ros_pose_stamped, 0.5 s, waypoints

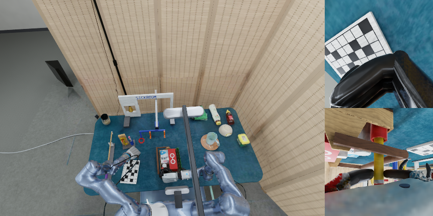R 278 78 104, 71 42 -57, -51 86 -1, 14, tips -5 99 111, -22 109 141, -25 79 89, -39 79 74, -58 82 68. L 376 298 56, -29 3 -96, 78 -57 -26, 63, tips 6 83 133, 23 137 146, 24 77 86, 39 75 74, 56 75 66. Camera -57 62 1249, 62 -1 -79, -5 -100 -3
right_pose: {position: {x: 0.2782, y: 0.0778, z: 0.1035}, orientation: {x: -0.235, y: 0.854, z: 0.120, w: 0.449}}
right_gripper: {position: 0.0139}
right_thumb: {thumb_x: -0.0050, thumb_y: 0.0985, thumb_z: 0.1107}
right_index: {index_x: -0.0220, index_y: 0.1087, index_z: 0.1409}
right_middle: {middle_x: -0.0247, middle_y: 0.0790, middle_z: 0.0886}
right_ring: {ring_x: -0.0391, ring_y: 0.0793, ring_z: 0.0738}
right_little: {little_x: -0.0575, little_y: 0.0822, little_z: 0.0679}
left_pose: {position: {x: 0.3756, y: 0.2984, z: 0.0565}, orientation: {x: -0.879, y: -0.454, z: 0.122, w: 0.082}}
left_gripper: {position: 0.0634}
left_thumb: {thumb_x: 0.0061, thumb_y: 0.0835, thumb_z: 0.1329}
left_index: {index_x: 0.0230, index_y: 0.1371, index_z: 0.1464}
left_middle: {middle_x: 0.0241, middle_y: 0.0773, middle_z: 0.0863}
left_ring: {ring_x: 0.0395, ring_y: 0.0749, ring_z: 0.0743}
left_little: {little_x: 0.0563, little_y: 0.0754, little_z: 0.0658}

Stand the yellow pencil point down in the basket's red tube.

right_pose: {position: {x: 0.2778, y: 0.0773, z: 0.1034}, orientation: {x: -0.238, y: 0.854, z: 0.117, w: 0.447}}
right_gripper: {position: 0.0177}
right_thumb: {thumb_x: -0.0051, thumb_y: 0.0984, thumb_z: 0.1110}
right_index: {index_x: -0.0220, index_y: 0.1088, index_z: 0.1410}
left_gripper: {position: 0.0698}
left_thumb: {thumb_x: 0.0060, thumb_y: 0.0841, thumb_z: 0.1325}
left_index: {index_x: 0.0231, index_y: 0.1364, index_z: 0.1464}
